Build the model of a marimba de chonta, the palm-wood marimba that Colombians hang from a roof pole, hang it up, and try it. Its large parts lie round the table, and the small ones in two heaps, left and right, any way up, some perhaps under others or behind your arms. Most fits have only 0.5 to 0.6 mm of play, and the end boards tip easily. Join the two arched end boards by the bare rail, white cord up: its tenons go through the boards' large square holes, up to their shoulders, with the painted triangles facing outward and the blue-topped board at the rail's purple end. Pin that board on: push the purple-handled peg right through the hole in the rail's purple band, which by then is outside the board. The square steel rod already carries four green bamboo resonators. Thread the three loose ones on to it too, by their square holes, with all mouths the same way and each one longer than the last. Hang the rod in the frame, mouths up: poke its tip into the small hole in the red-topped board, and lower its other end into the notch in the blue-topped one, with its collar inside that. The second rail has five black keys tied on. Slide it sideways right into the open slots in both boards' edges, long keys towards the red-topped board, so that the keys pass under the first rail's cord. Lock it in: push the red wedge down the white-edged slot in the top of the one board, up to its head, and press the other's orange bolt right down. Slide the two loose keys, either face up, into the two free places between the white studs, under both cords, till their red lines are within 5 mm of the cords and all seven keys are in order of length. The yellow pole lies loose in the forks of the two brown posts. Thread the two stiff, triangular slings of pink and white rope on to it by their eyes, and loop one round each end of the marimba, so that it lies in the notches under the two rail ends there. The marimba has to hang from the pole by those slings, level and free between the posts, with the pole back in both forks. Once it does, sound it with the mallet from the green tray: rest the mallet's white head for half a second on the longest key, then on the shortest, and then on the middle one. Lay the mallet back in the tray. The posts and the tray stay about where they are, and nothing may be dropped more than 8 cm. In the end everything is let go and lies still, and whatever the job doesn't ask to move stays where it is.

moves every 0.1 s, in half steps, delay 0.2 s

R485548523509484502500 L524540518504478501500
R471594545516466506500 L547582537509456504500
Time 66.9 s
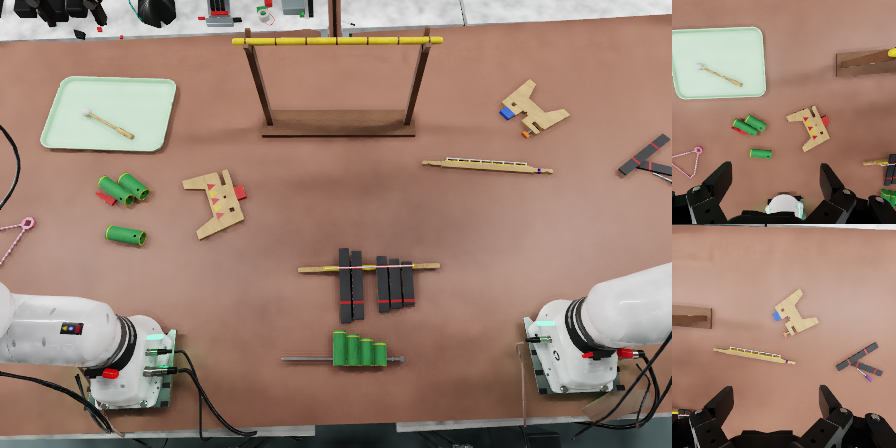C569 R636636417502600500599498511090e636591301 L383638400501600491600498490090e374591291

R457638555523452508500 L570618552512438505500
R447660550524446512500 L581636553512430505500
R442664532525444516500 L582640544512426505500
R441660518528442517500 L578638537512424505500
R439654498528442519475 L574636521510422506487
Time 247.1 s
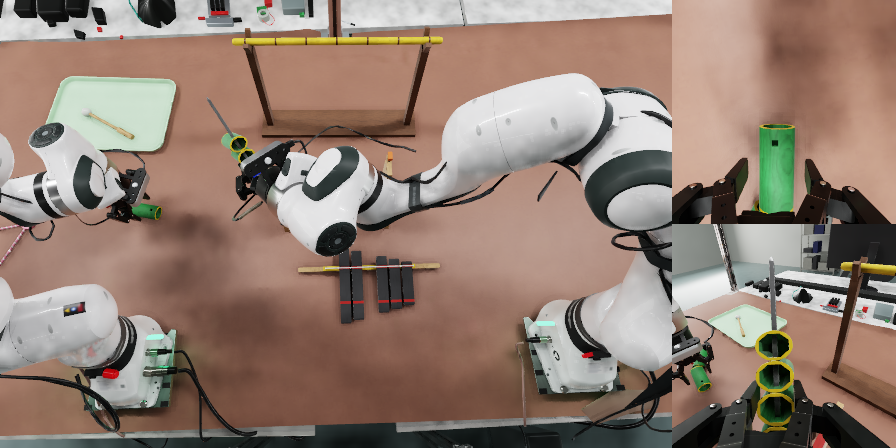C569 R450695362446550568579502561039e592612316 L363753358506600499480500402062e368592295

hold
L502504506
L501506504
L501506504
L501506504
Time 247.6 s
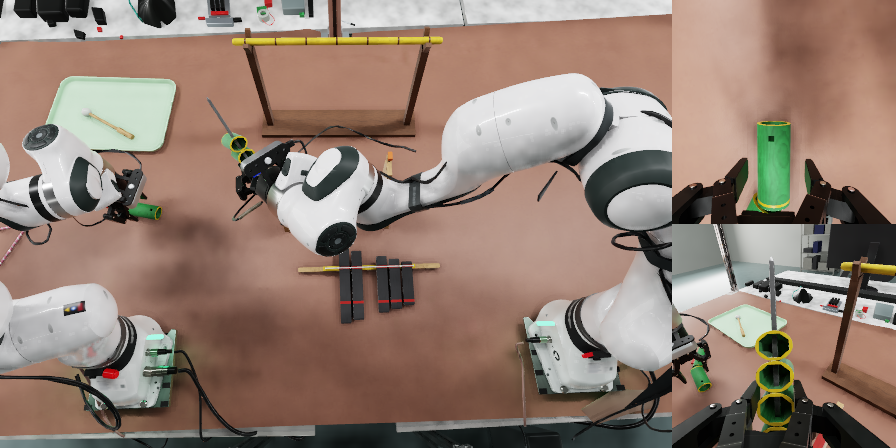C569 R450695362446550568579502561039e592612316 L362751357505600500480501402062e369591292

L501506504
L501506504
L501506504
L501506504
L502518508499500504500
L503526510500500506500
L503526510500498506500
L504528507498496507500
L502526508498496507500
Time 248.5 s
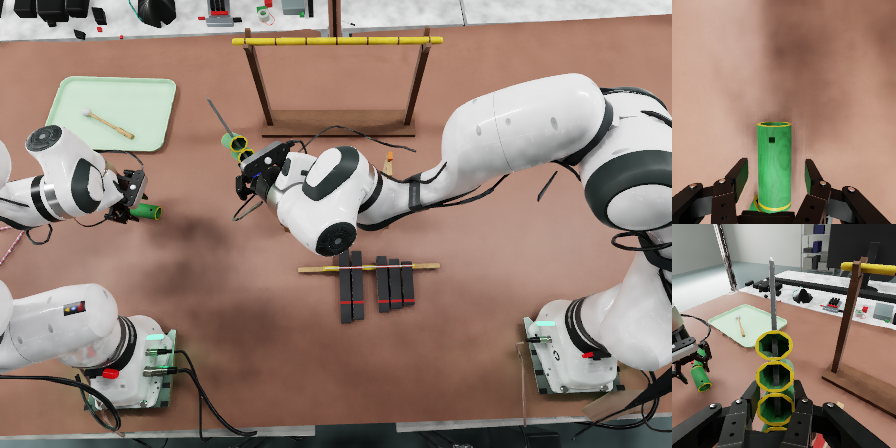C569 R450695362446550568579502561039e592612316 L362753358504600501479501402062e368592294

L503524510500498506500
L503522510500498506500
L502522506
L501520504
L501520504
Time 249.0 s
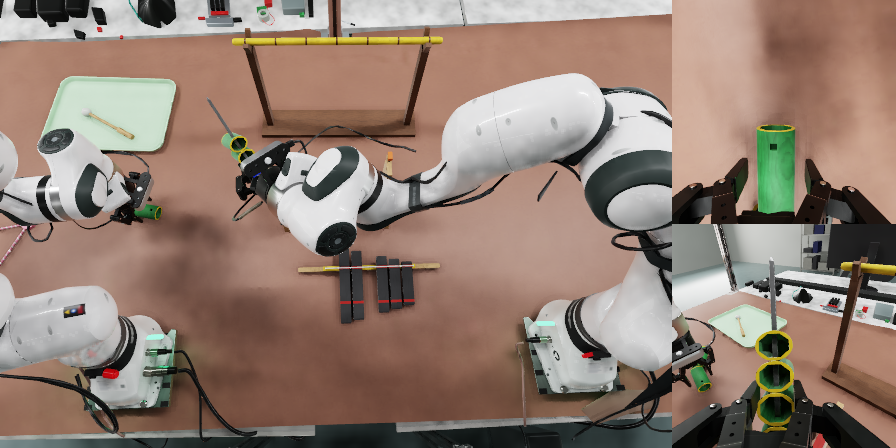C569 R450695362446550568579502561039e592612316 L363758358501600500480500402062e367594300

L501514504
L501510504
L501504504
L501502504
L501500504501498504460
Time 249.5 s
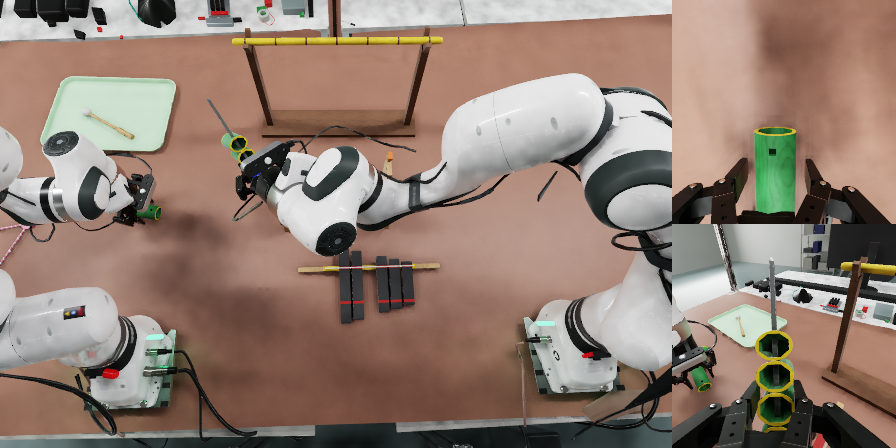C569 R450695362446550568579502561039e592612316 L363760358501600500480500402062e367595303

L503500503501498504460
L503500503501498502460
L502502501500498500460
L500502500500498500460
L500502500500498500460
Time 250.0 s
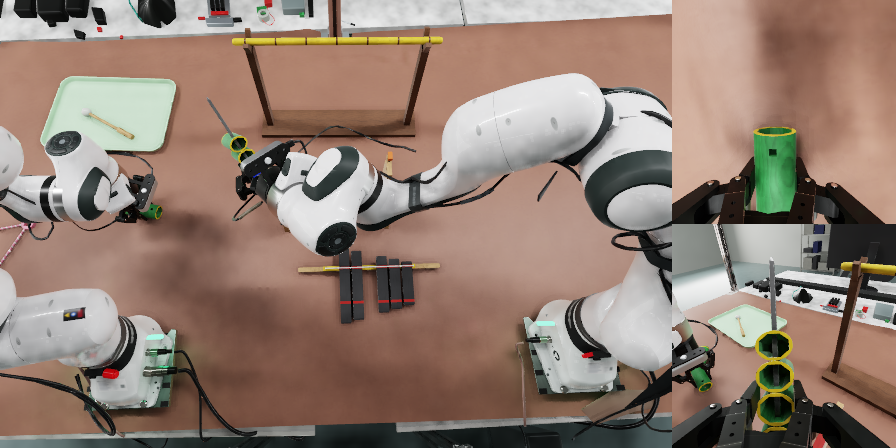C569 R450695362446550568579502561039e592612316 L363760359500600500480500402041e367595303

L500502500500500500460
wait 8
L500466500
L501430502
L515390510497504495490
L529354515494510491490
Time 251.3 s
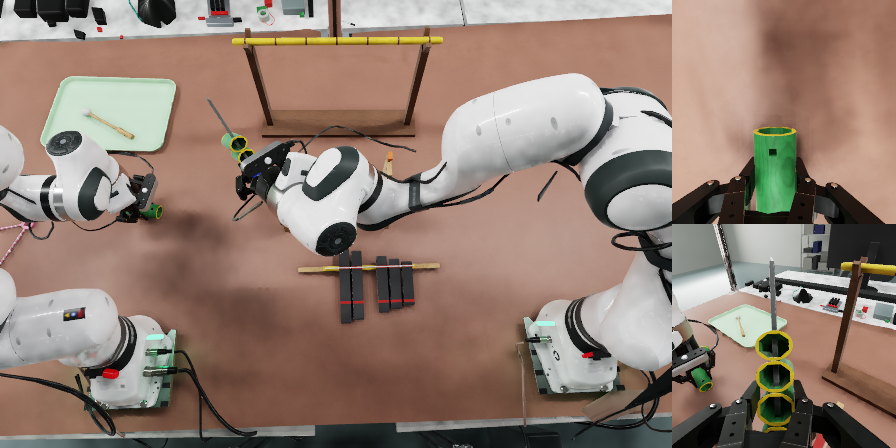C569 R450695362446550568579502561039e592612316 L363759359500600500481500402041e368594300

L554332525491520482490
L579324532491526475490
L597330538489530468490
L613338542488532464490
L618346545488534462490
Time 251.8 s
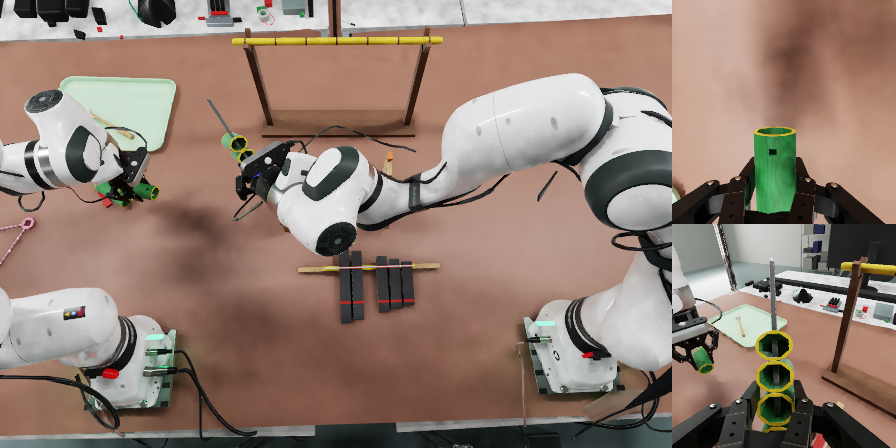C569 R450695362446550568579502561039e592612316 L373732367510599492469495405041e372589285

L621350548487536460490
L623350549485536459490
L625350549484536457490
L626354553484536457490
L627358557484538455490
